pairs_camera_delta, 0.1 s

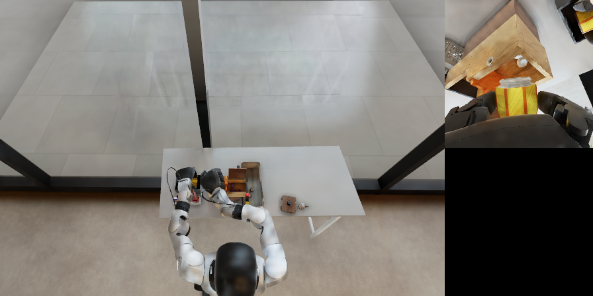R -27 145 1143, 33 5 94, -77 -56 30, 45, tips -23 71 125, -21 124 117, -53 60 56. L -137 170 1252, 27 52 81, 2 -84 54, 45, tips 4 55 129, 4 109 133, 42 40 59. Camera 1204, -1 -53 -85

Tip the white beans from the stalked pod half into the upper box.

R: position x=+5 y=-4 z=+0 rotation rx=+1.1 ry=+0.9 rz=+0.5 grip=-45 thumb thumb_x=+0 thumb_y=+0 thumb_z=+0 index index_x=+0 index_y=+1 index_z=+0 | L: position x=+1 y=-4 z=-2 rotation rx=+0.4 ry=+0.1 rz=+0.2 grip=-45 thumb thumb_x=+0 thumb_y=+0 thumb_z=+0 index index_x=+0 index_y=+0 index_z=+0 middle middle_x=+0 middle_y=+0 middle_z=+0
